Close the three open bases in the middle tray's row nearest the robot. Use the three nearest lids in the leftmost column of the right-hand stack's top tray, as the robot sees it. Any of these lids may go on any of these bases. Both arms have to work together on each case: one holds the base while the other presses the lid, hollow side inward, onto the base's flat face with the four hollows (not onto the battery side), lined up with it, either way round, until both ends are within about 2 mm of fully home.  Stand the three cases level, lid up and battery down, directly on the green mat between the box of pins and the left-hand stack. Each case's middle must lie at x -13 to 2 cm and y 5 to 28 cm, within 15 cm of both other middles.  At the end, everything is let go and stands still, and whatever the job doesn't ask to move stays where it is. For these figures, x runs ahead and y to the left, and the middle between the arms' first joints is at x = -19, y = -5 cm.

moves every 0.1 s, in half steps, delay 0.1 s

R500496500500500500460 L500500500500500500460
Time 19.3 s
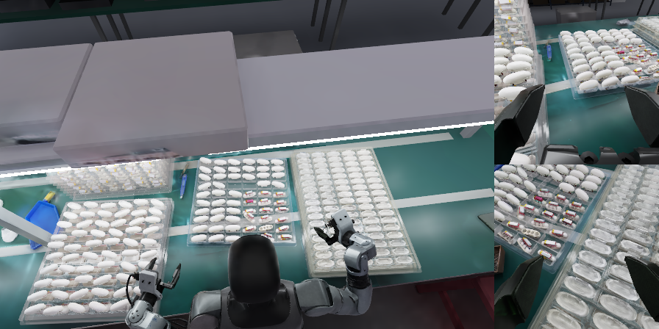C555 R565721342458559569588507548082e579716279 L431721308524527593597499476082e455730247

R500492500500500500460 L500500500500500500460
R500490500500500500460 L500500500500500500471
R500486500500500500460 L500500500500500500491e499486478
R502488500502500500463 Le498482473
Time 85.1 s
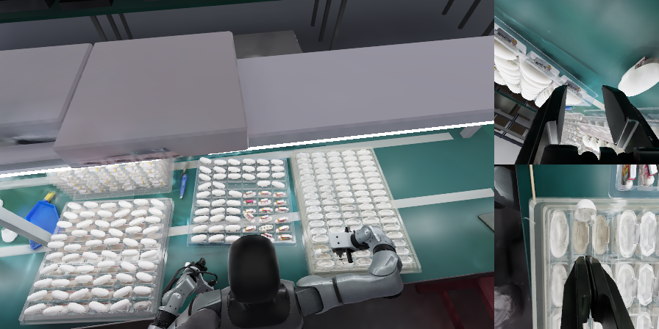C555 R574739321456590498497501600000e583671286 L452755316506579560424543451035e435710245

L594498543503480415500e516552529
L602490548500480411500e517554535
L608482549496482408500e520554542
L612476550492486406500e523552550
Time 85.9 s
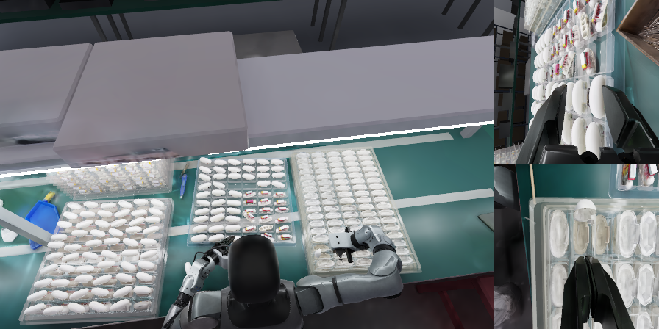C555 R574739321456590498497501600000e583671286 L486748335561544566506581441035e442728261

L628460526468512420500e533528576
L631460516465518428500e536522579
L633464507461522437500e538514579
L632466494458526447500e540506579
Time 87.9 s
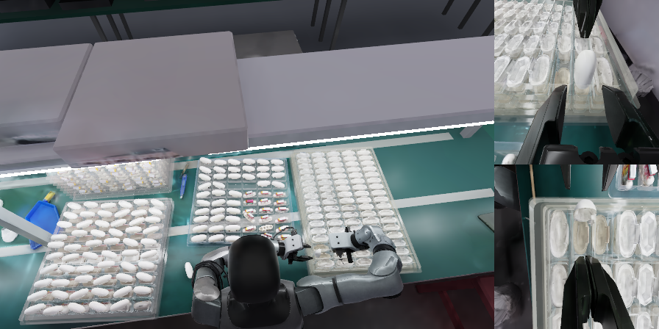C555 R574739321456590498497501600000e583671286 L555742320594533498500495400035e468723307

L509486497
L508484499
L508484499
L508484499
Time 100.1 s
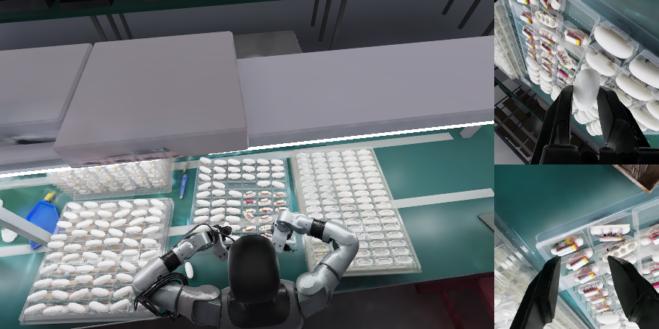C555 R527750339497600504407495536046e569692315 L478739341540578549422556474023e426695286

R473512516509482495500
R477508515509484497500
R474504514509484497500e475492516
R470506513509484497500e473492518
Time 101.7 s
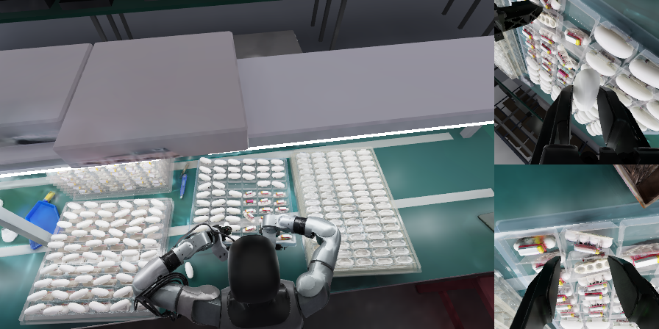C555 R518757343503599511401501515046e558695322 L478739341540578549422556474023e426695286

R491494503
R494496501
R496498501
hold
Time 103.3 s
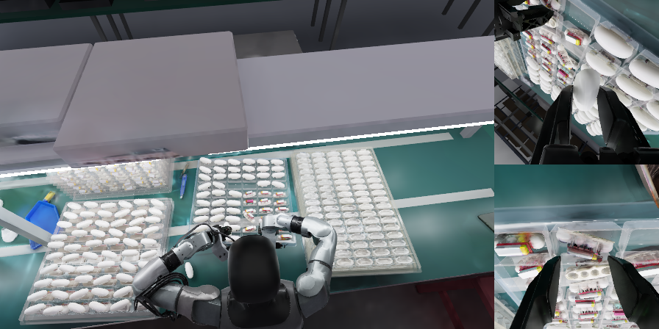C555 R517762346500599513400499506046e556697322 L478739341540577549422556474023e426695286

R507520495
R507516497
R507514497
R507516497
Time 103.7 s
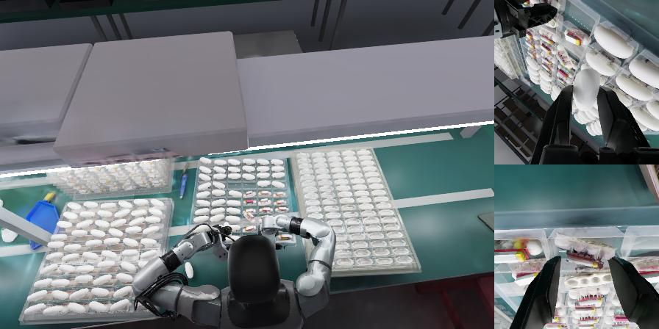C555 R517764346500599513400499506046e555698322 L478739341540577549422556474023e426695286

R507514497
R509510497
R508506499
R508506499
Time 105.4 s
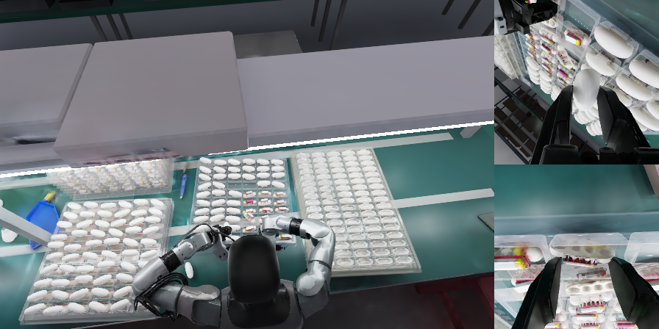C555 R517766345501599512400500506045e555699322 L478739341540577549422556474023e426695286

R500488498
R500472498
R500460498
R498448498
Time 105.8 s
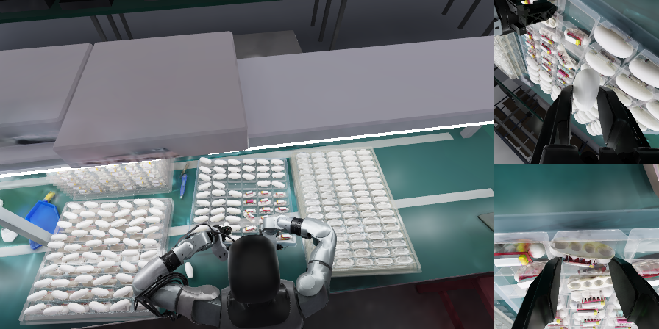C555 R518764345501599513400500507045e556697322 L478739341540577549422556474023e426695286

R497442495
R491458495
R483478493497496506490
R485492494499496504490
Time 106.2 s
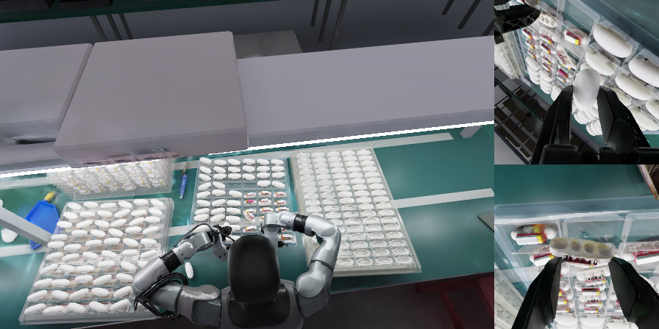C555 R519757346503599513400502508045e558693322 L478739341540577549422556474023e426695286

R486492496499496504490
R486492498
R488494498
R490496498
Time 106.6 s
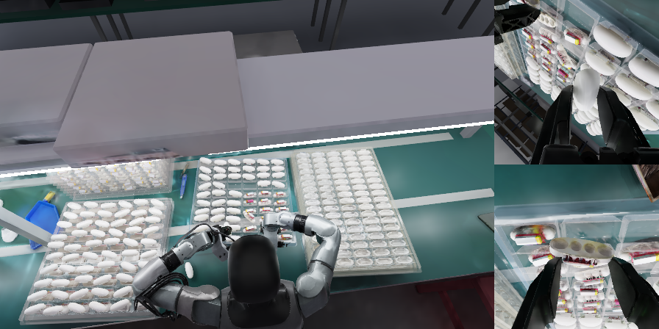C555 R519756345502599513400501507045e558693322 L478739341540577549422556474023e426695286

R492498499
R494498499
hold
hold
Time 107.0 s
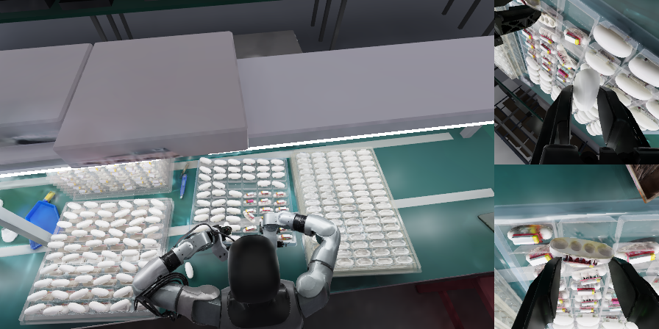C555 R518756345501599513400501507045e558693322 L478739341540577549422556474023e426695286

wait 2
R496508497500486500490
R495516493500470500490
R497524493500464498490
R501528494501468496490
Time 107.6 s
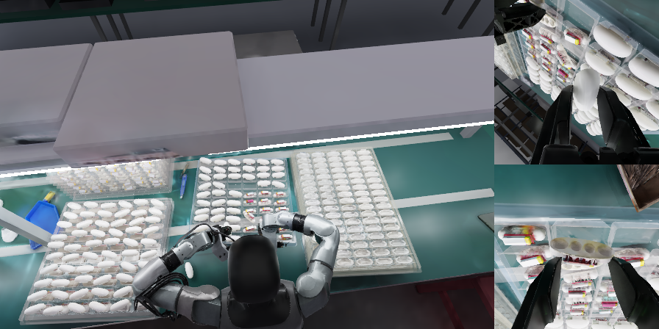C555 R516757344498599512400499496045e557693322 L478739341540577549422556474023e426695286

R502528498500480498490
R506528501500488498490
R508528501
R508530499
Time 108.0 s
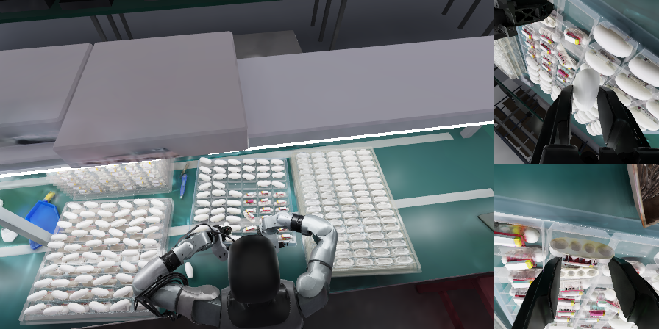C555 R515761344496599512401498484045e556695323 L478739341540577549422556474023e426695286

R508522499
R508518499
R508516499
R506518499
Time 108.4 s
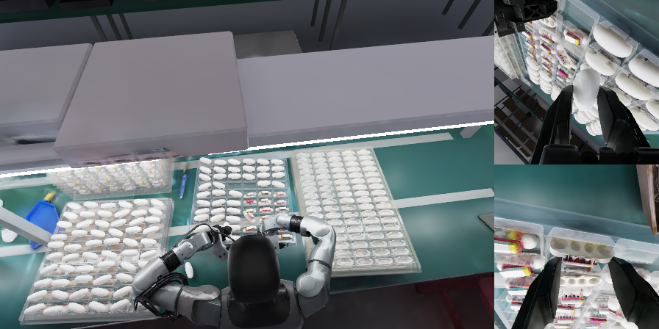C555 R515763344497599512401499483045e555696323 L478739341540577549422556474023e426695286

R506518499
R504514499
R505510497
R503508496500500498514
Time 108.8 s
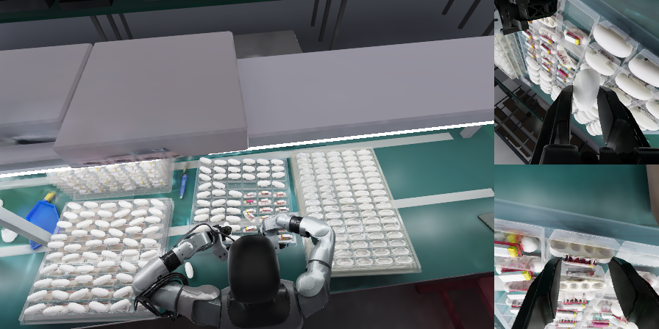C555 R516765345497599513401500484045e555697323 L478739341540577549422556474023e426695286

R503506496
R501506496
R497506493498500502495
R497506493498500502495
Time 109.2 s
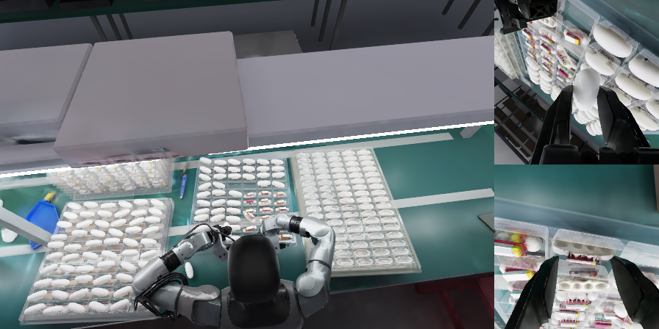C555 R517765345499599513401501484050e555697323 L478739341540577549422556474023e426695286

R497504493
R501502496
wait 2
R500502500500510500500
R502502502498520500500
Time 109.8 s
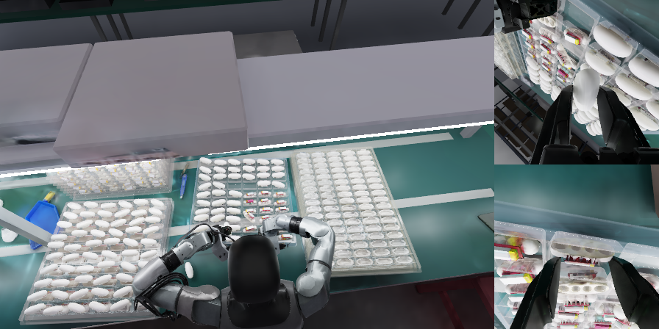C555 R516766344498599513401500485046e555697322 L478739341540577549422556474023e426695286

R501500504498528500500
R503496509498530502500
R504496511500522502500
R506496511502512502500
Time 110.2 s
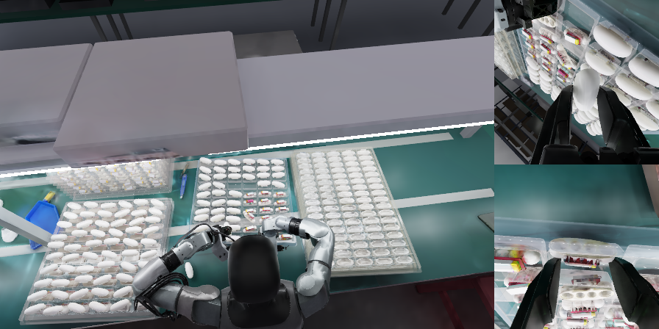C555 R517767344500599510400501497046e554699322 L478739341540577549422556474023e426695286

R507496509502506500500
R507494509
R507494509
R507494509
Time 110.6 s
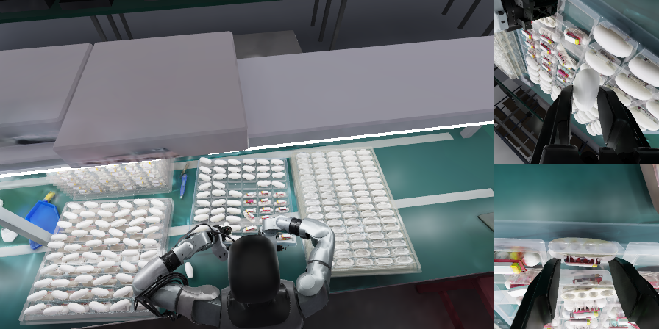C555 R517767344500599510400500500046e555699322 L478739341540577549422556474023e426695286

R507494509
R507494509
R505496507
R503498505
R503498505
hold
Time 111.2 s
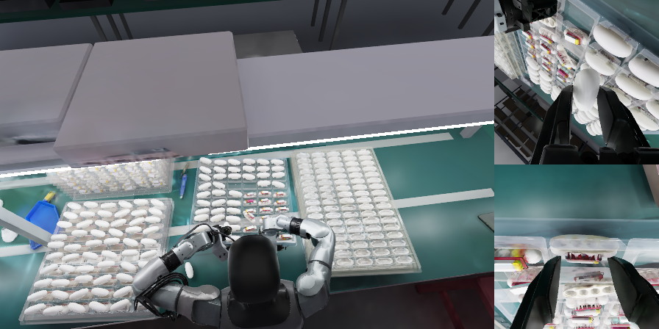C555 R517766344500599511400500501046e555699322 L478739341540577549422556474023e426695286

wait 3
R500500498
R501500494
R501500494
R501502494
R501504496
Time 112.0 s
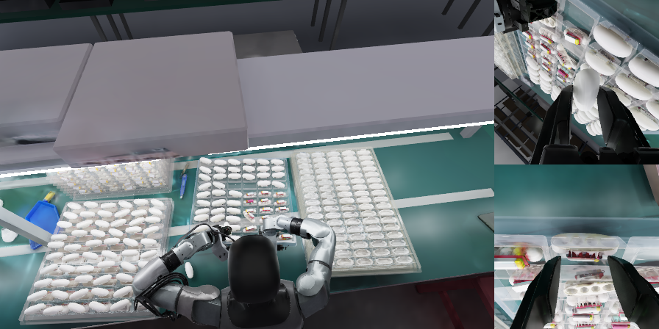C555 R517766345500599511400500501046e555699322 L478739341540577549422556474023e426695286

R501504496
R501504496500498500492
R501504496500498500492
R499502496500498500484
R498502498500500500484
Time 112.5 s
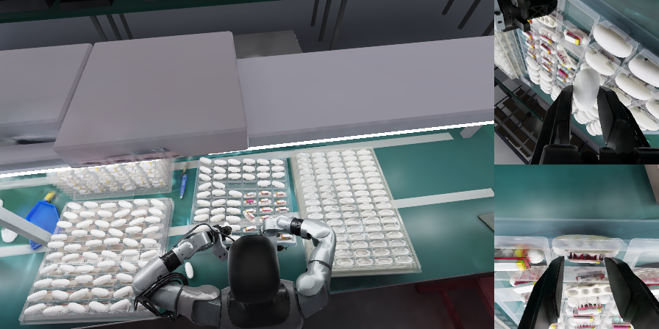C555 R518766344500599511400500501037e556699322 L478739341540577549422556474023e426695286

R498500498500500500484
R498500498500500500484
R498500498500500500492
R500502500498500500492
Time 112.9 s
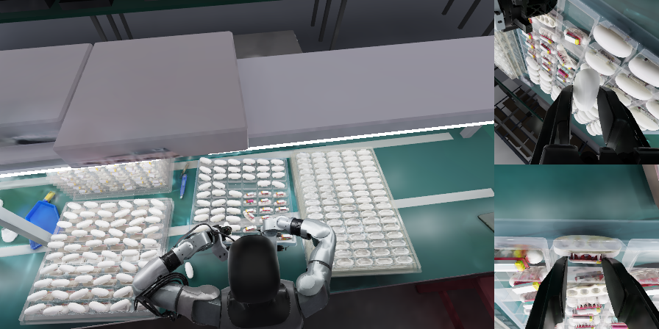C555 R517766344500599512400500501032e556699322 L478739341540577549422556474023e426695286

R500496500498500500492
R500488500
R500472500
R498458502
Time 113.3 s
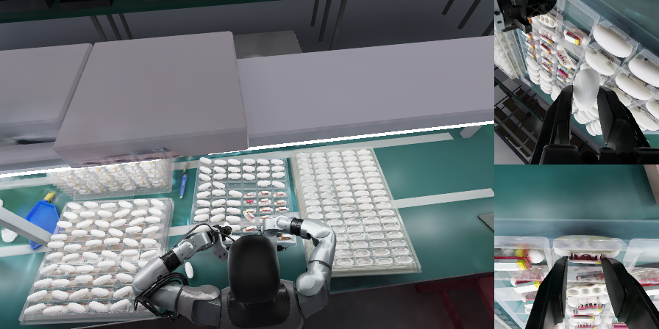C555 R518765344501599511400501502032e556698322 L478739341540577549422556474023e426695286

R496448501
R494442501
R494460499
R494478499
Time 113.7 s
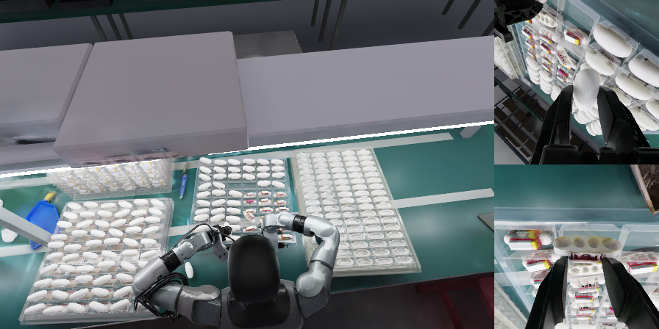C555 R518758344501599511400501501032e557694322 L478739341540577549422556474023e426695286

R496492501
R497494504
R497494504
R497494504
R497494504
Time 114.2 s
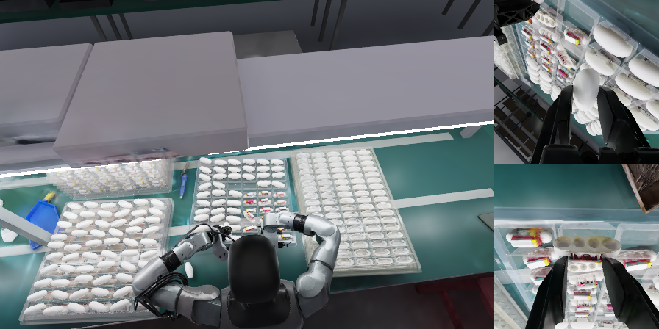C555 R518756344501599511400501501032e558694322 L478739341540577549422556474022e426695286

R498496502
hold
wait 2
R492498499493512507490
R484496500486524512490
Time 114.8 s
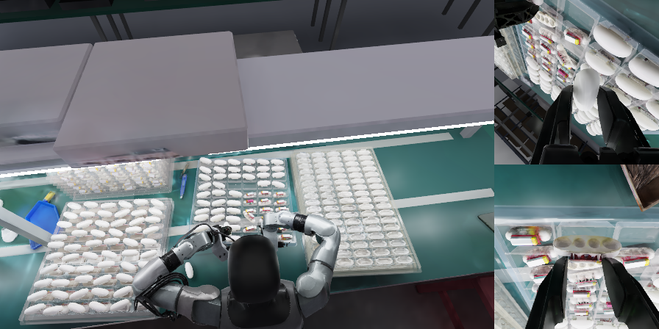C555 R517756344500599510400500502032e558693322 L478739341540577549422556474022e426695286

R480496501479534515490
R478498499477536517490
R478498499475538516490
R478498499477538517490
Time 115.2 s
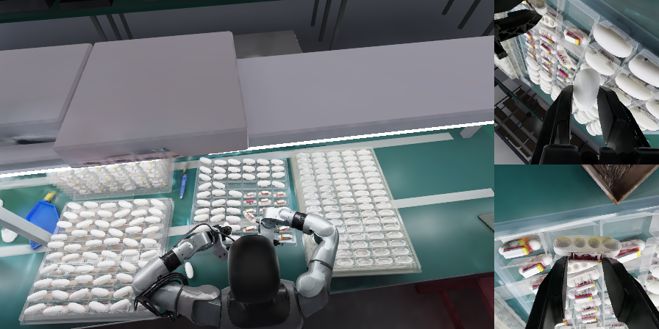C555 R514755344493600500402493520032e557694322 L478739341540577549422556474022e426695286

R476496498477538517490
R476496498477536519490
R476496498477536519490
R476496498477536517490
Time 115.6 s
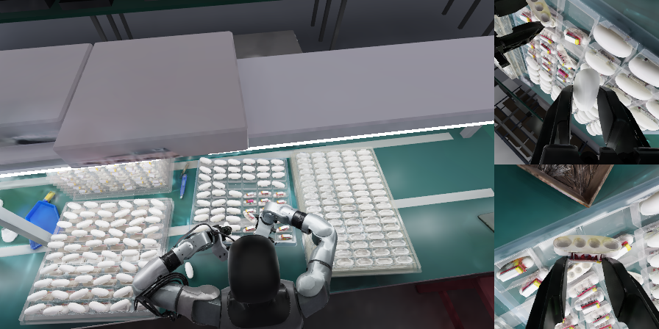C555 R510754344482598490410487542032e556696322 L478739341540577549422556474022e426695286

R476496500477538517490
R474494500475538516490
R476494500475536518490
R476494500477536519490
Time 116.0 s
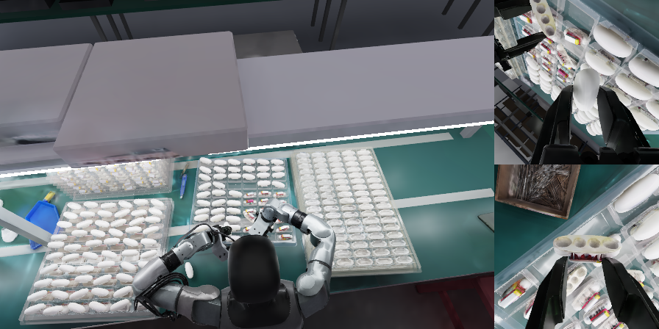C555 R506753344470594483423486562032e555698322 L478739341540577549422556474022e426695286

R472496500477536519490
R465496501477538517490
R455496501477538517490
R449498502477538517490
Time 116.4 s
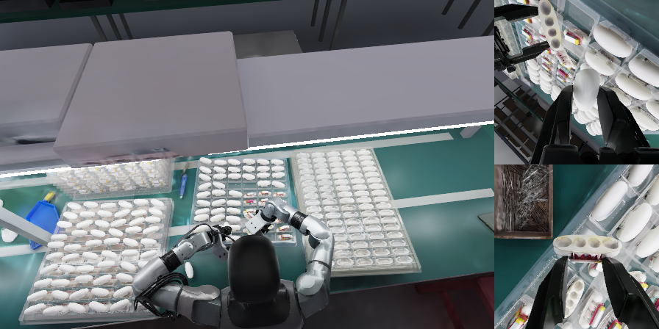C555 R501752344456587478439489578032e554700322 L478739341540577549422556474022e426695286

R441500503477536517490
R443500503479534517490
R461500504486524510490
R469496501489520508490
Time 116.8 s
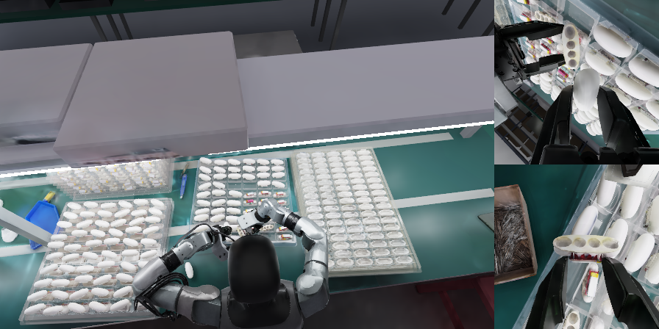C555 R491752344444580478457494590032e550703322 L478739341540577549422556474022e426695286

R470492499491516507490
R466488497491514507490
R478492497493508503490
R477480492
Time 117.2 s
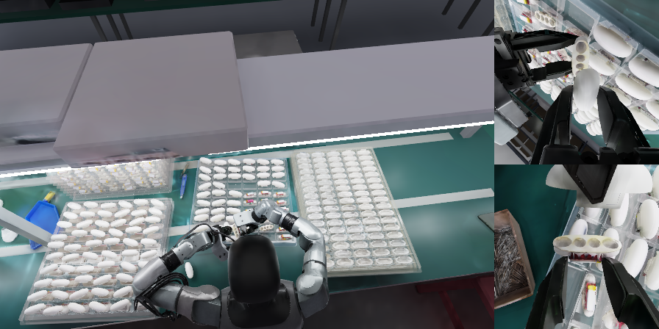C555 R487751344439577479466499594032e548704322 L478739341540577549422556474022e426695286

R473468492500502502490
R475474490
R485488492
R493498495
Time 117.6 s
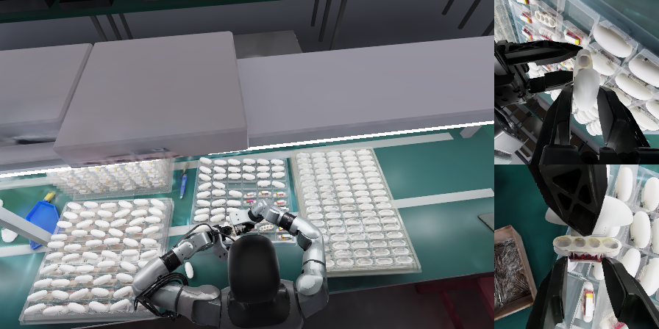C555 R484747344439576480468499595032e547703323 L478739341540577549422556474022e426695286

R494498497
R494498497
R494498497
R496498497
hold
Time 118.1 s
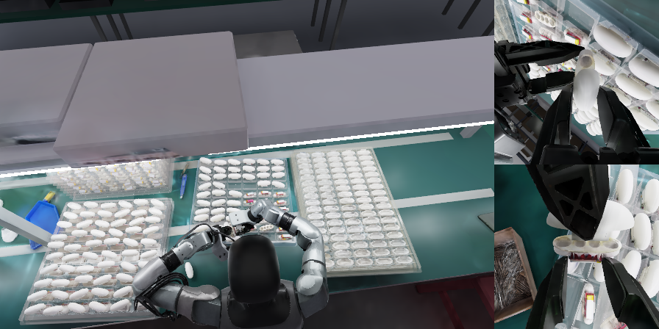C555 R483747343439576480468499595032e546703323 L478739341540577549422556474022e426695286

hold
hold
hold
L504502501500504502500
L506504501500508502500
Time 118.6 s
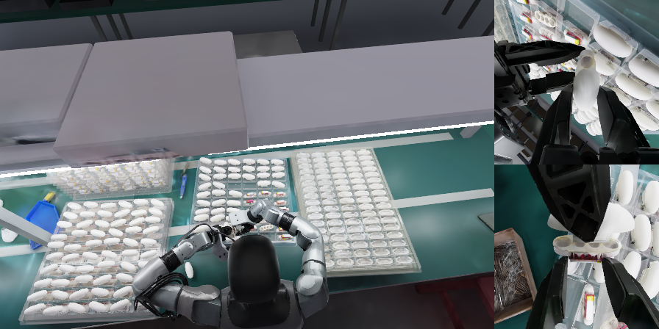C555 R483747343438576480467499595032e546703323 L478739341540578549421556475022e426695286

L508506501502508502500
L506510499502506502500
L508508501
L508510501
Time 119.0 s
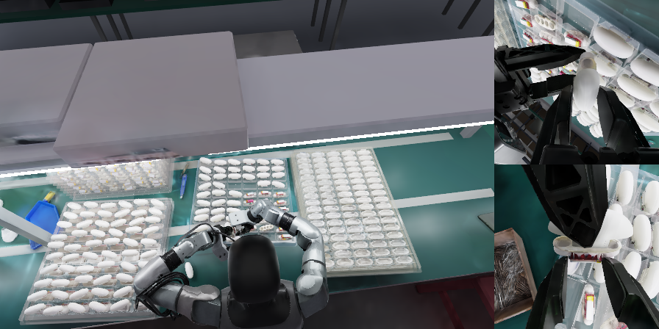C555 R483747343438576480467499595032e546703323 L479740341541578548420556478022e427696287

L508510501
L506510501
L504512501
L504510501
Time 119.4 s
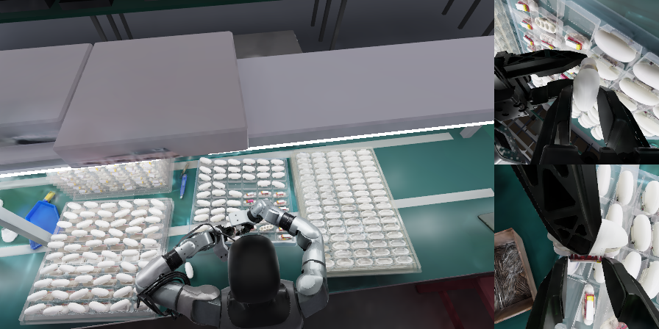C555 R483747343438576480467499595032e546703323 L480741341541577548420556479022e427697288

L502506500
L502504498
L502504498
L502504498
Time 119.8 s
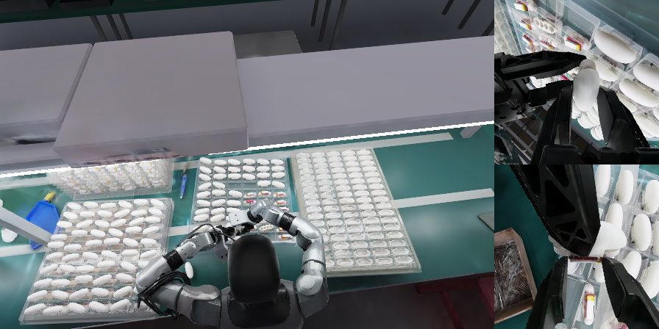C555 R483747343439576480468499595032e546703323 L480742341541577548420556478022e427698288

L502502498
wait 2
L502502500498498500500
L502500500496494497500
L502502500498494498500
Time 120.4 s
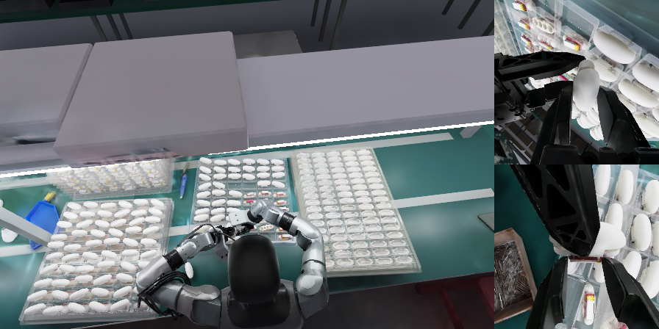C555 R483747343438576480468499595032e546703323 L480742342540578548420555477023e427698288

L504504499
L506506499
L506506499
L505506497
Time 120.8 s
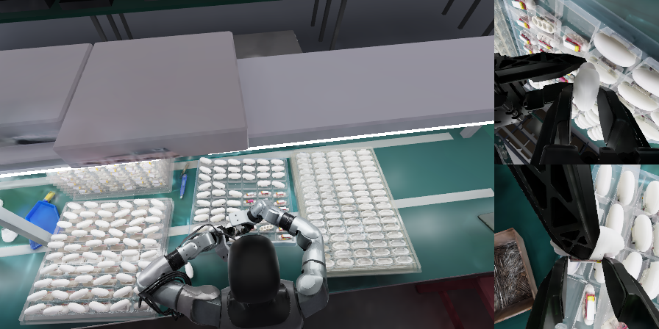C555 R483747343439576479467499594032e546703323 L481743342540578549421556475023e427699289

L505508495
L507510495
L503504496
R496498499 L498496498
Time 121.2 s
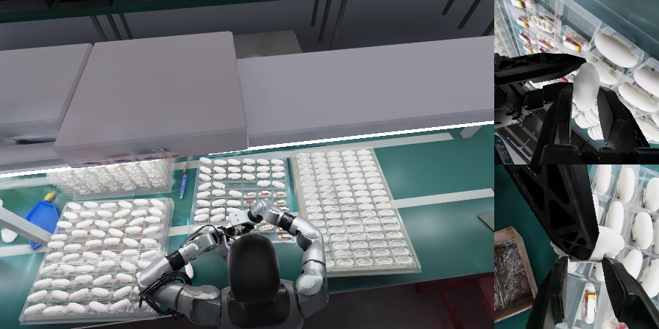C555 R484748343439577480468500595032e546703323 L481743342539577550421556476023e428700289

R496496499 L496496497
L498498498
hold
hold
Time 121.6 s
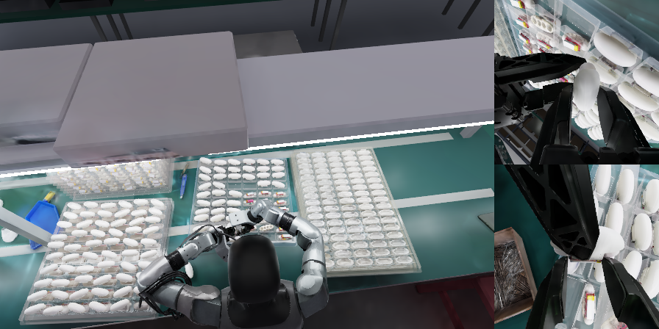C555 R483747343439576480468499595032e546703323 L481743342539578549421556475023e428699289

R500498500500500502514
R500498500500500502512
R500500500500500500508
R502504498
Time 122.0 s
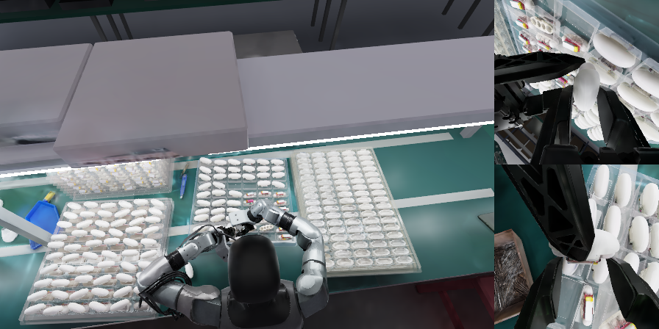C555 R483747343438575480467498594043e547703323 L481743341539578549421555475022e428699289

R502504498
R502504500
R517500505
R531498509
R549492512
R557492513
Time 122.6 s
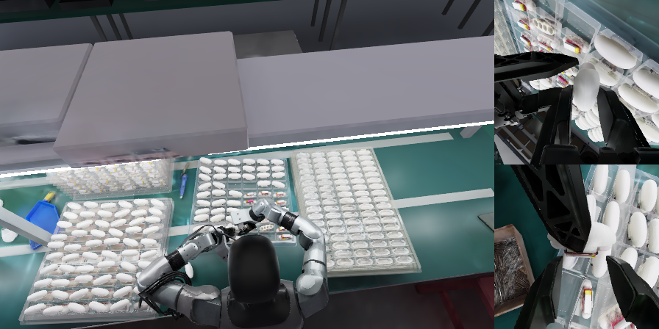C555 R486746344438576480467498595043e549702323 L481743341540578548421556476022e427699289

R569488509499502496492
R577486502499504492492
R583486497500506488484
R556492495499504492484
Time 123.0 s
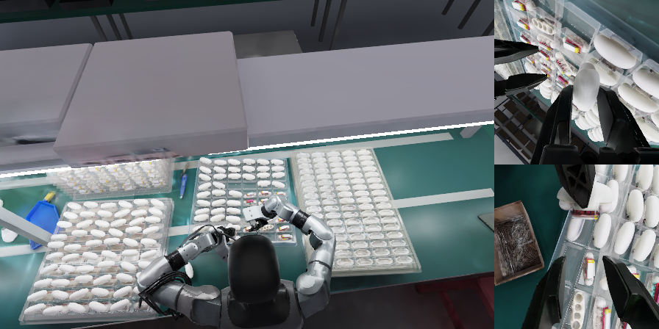C555 R498743346440578482469498595033e557699321 L481743341540578548421556476022e427699289

R553494486497506491484
R562494477498508490486
R583490475500510484488
R552494478500506490491
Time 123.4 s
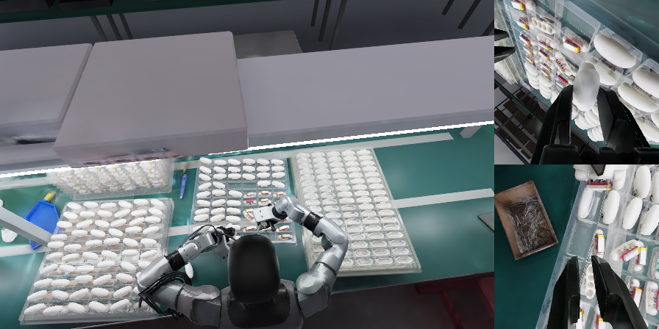C555 R509741344444582484472500596009e565696317 L481743341540578549421556475022e427699289

R550494476500506490495
R559496471500508490500
R580492466500510484500
R553494474500506490500
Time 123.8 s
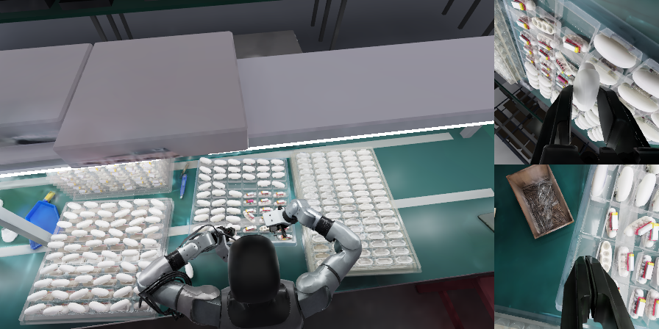C555 R520740340450585487476501597000e573692312 L481743341540578549421556475022e427699289

R553494474500506490500
R562496469500508488500
R581494464502510484500
R553496472502506490500
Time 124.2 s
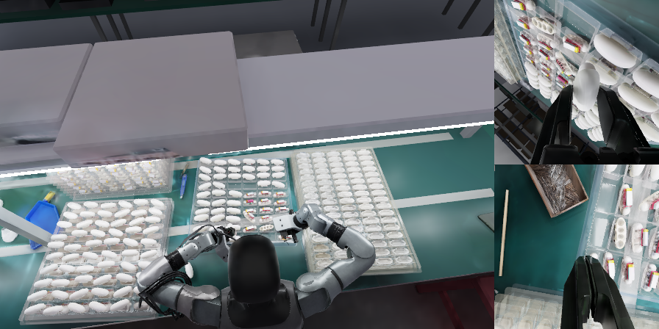C555 R530738335456589489480502598000e579686305 L481743341540578549421556475022e427699289

R551500472500506490500
R558502467500508488500
R579504460501512482500
R553504470500508488500
